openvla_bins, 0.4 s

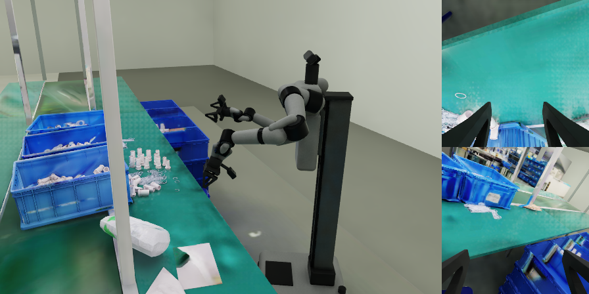R -66 -216 2288, -94 -11 33, 32 -68 66, 90. L -69 159 1709, -41 86 31, 2 34 -94, 48. Base. Camera 833, 0 -94 -34

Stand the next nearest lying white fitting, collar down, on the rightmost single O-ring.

128 128 128 128 128 128 253 128 128 128 128 128 128 138 142 136 122
